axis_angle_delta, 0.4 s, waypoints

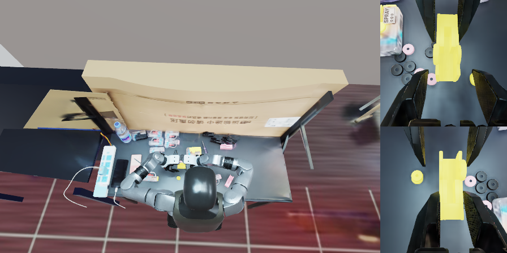R 216 62 77, 0 66 -76, 100 0 0, 23. L 211 107 74, -2 -66 -75, -100 -1 4, 48. Camera -86 41 1152, 46 1 -89, 5 -100 1

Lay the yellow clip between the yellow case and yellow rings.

right position: 0.0 0.2 0.2; rotation: 0.24 0.10 -0.97 0.8; gripper: 1.2
left position: 0.2 -0.4 -0.2; rotation: 0.44 -0.90 -0.04 0.7; gripper: 4.7
